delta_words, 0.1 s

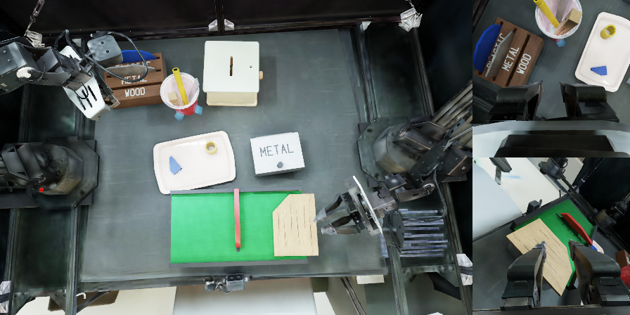R 187 689 -2, -86 31 -41, -51 -57 64, 30. L -287 635 279, 25 95 17, 54 0 -84, 22. Camera 852, -1 98 21, 100 1 0

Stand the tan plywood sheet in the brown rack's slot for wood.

R right 17 down 17 away 7 tipaway 9 cw 4 tipleft 9 open 1 L down 3 near 1 tipaway 0 open 1
